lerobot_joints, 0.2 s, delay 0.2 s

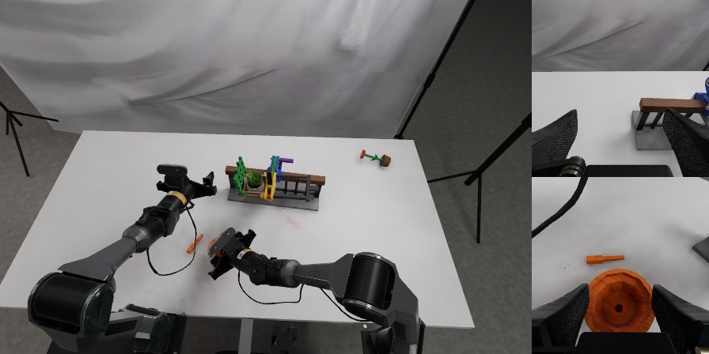R joints 54 116 -63 64 -16 -53, 219 162 90, 49 62 -62, 80 -60 3, 64. L joints -7 81 -33 2 -17 -8, 385 242 208, 90 -14 -41, -10 -99 11, 88. Camera -98 10 910, 57 4 -82, 6 -100 0
{"right_j1.pos": 54.1, "right_j2.pos": 116.1, "right_j3.pos": -63.4, "right_j4.pos": 64.2, "right_j5.pos": -16.1, "right_j6.pos": -52.5, "right_grip.pos": 65, "left_j1.pos": -6.8, "left_j2.pos": 80.6, "left_j3.pos": -33.3, "left_j4.pos": 1.6, "left_j5.pos": -16.9, "left_j6.pos": -7.7, "left_grip.pos": 88}

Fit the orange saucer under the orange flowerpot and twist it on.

{"right_j1.pos": 53.9, "right_j2.pos": 116.1, "right_j3.pos": -63.4, "right_j4.pos": 64.2, "right_j5.pos": -16.1, "right_j6.pos": -52.6, "right_grip.pos": 96, "left_j1.pos": -6.8, "left_j2.pos": 80.6, "left_j3.pos": -33.3, "left_j4.pos": 1.6, "left_j5.pos": -16.9, "left_j6.pos": -7.7, "left_grip.pos": 88}
